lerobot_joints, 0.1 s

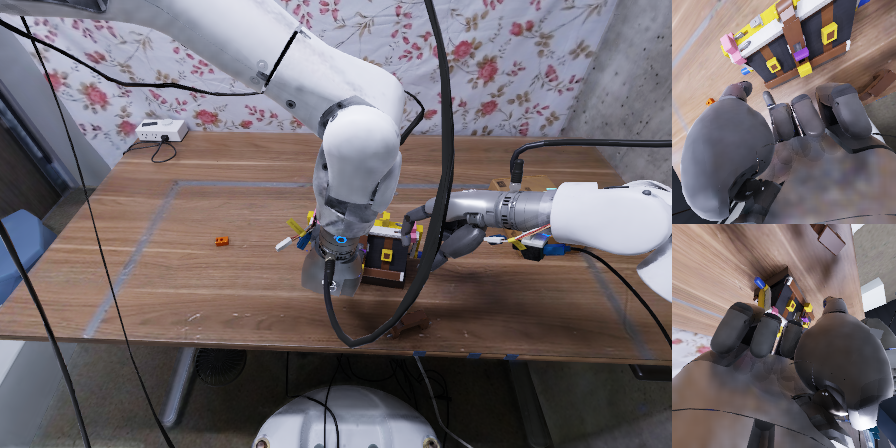R joints -72 -63 0 -135 -13 -5 37, 396 -110 163, -14 37 -92, -97 -24 5, 44, tips -44 -134 237, -44 -191 238, -13 -138 139, 5 -143 129, 24 -149 124. L joints -54 10 123 -115 92 -64 6, 433 64 137, 86 4 -50, -49 -20 -85, 21, tips -54 152 223, -53 180 223, -25 148 130, -6 153 123, 13 163 111. Camera 39 18 617, 69 2 -73, 1 -100 -1
{"right_j1.pos": -71.8, "right_j2.pos": -63.1, "right_j3.pos": -0.4, "right_j4.pos": -135.2, "right_j5.pos": -13.2, "right_j6.pos": -5.0, "right_j7.pos": 36.8, "right_grip.pos": 47, "right_thumb_x.pos": -43.7, "right_thumb_y.pos": -134.4, "right_thumb_z.pos": 237.0, "right_index_x.pos": -43.5, "right_index_y.pos": -191.3, "right_index_z.pos": 238.2, "right_middle_x.pos": -12.8, "right_middle_y.pos": -138.5, "right_middle_z.pos": 139.2, "right_ring_x.pos": 4.9, "right_ring_y.pos": -143.4, "right_ring_z.pos": 129.4, "right_little_x.pos": 24.1, "right_little_y.pos": -148.9, "right_little_z.pos": 124.0, "left_j1.pos": -54.3, "left_j2.pos": 9.9, "left_j3.pos": 122.5, "left_j4.pos": -115.3, "left_j5.pos": 91.5, "left_j6.pos": -64.2, "left_j7.pos": 5.8, "left_grip.pos": 22, "left_thumb_x.pos": -54.0, "left_thumb_y.pos": 152.1, "left_thumb_z.pos": 223.1, "left_index_x.pos": -52.7, "left_index_y.pos": 179.7, "left_index_z.pos": 223.1, "left_middle_x.pos": -24.8, "left_middle_y.pos": 147.6, "left_middle_z.pos": 130.0, "left_ring_x.pos": -5.9, "left_ring_y.pos": 152.6, "left_ring_z.pos": 122.5, "left_little_x.pos": 12.6, "left_little_y.pos": 163.0, "left_little_z.pos": 111.1}

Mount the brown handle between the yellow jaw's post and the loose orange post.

{"right_j1.pos": -78.4, "right_j2.pos": -63.6, "right_j3.pos": 1.5, "right_j4.pos": -133.6, "right_j5.pos": -16.6, "right_j6.pos": -0.1, "right_j7.pos": 32.8, "right_grip.pos": 46, "right_thumb_x.pos": -43.7, "right_thumb_y.pos": -134.4, "right_thumb_z.pos": 237.0, "right_index_x.pos": -43.5, "right_index_y.pos": -191.3, "right_index_z.pos": 238.2, "right_middle_x.pos": -12.8, "right_middle_y.pos": -138.5, "right_middle_z.pos": 139.2, "right_ring_x.pos": 4.9, "right_ring_y.pos": -143.5, "right_ring_z.pos": 129.3, "right_little_x.pos": 24.0, "right_little_y.pos": -148.9, "right_little_z.pos": 124.0, "left_j1.pos": -54.9, "left_j2.pos": 13.4, "left_j3.pos": 124.1, "left_j4.pos": -117.0, "left_j5.pos": 85.7, "left_j6.pos": -61.5, "left_j7.pos": -2.1, "left_grip.pos": 29, "left_thumb_x.pos": -54.5, "left_thumb_y.pos": 151.2, "left_thumb_z.pos": 223.5, "left_index_x.pos": -53.6, "left_index_y.pos": 181.9, "left_index_z.pos": 223.8, "left_middle_x.pos": -24.8, "left_middle_y.pos": 147.6, "left_middle_z.pos": 130.0, "left_ring_x.pos": -5.9, "left_ring_y.pos": 152.6, "left_ring_z.pos": 122.5, "left_little_x.pos": 12.6, "left_little_y.pos": 163.0, "left_little_z.pos": 111.1}
